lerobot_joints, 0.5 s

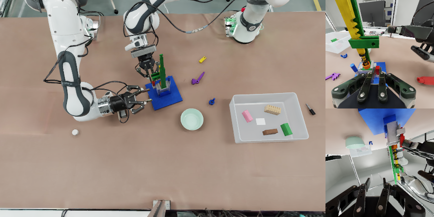R joints 44 45 -28 -105 113 76 47, 503 -47 212, -23 97 9, -96 -24 17, 43. L joints -67 43 -10 -94 69 106 -134, 376 -39 112, 79 29 -54, 35 -94 0, 12. Camera 871 50 1022, -35 -4 -94, 0 100 -4
{"right_j1.pos": 43.8, "right_j2.pos": 45.0, "right_j3.pos": -27.8, "right_j4.pos": -105.3, "right_j5.pos": 113.3, "right_j6.pos": 75.6, "right_j7.pos": 47.0, "right_grip.pos": 50, "left_j1.pos": -67.3, "left_j2.pos": 42.8, "left_j3.pos": -9.6, "left_j4.pos": -94.0, "left_j5.pos": 69.0, "left_j6.pos": 106.2, "left_j7.pos": -133.7, "left_grip.pos": 14}

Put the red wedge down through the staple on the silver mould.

{"right_j1.pos": 43.8, "right_j2.pos": 45.0, "right_j3.pos": -27.8, "right_j4.pos": -105.3, "right_j5.pos": 113.3, "right_j6.pos": 75.6, "right_j7.pos": 47.0, "right_grip.pos": 50, "left_j1.pos": -68.8, "left_j2.pos": 45.3, "left_j3.pos": -8.8, "left_j4.pos": -92.4, "left_j5.pos": 70.3, "left_j6.pos": 104.2, "left_j7.pos": -135.5, "left_grip.pos": 0}
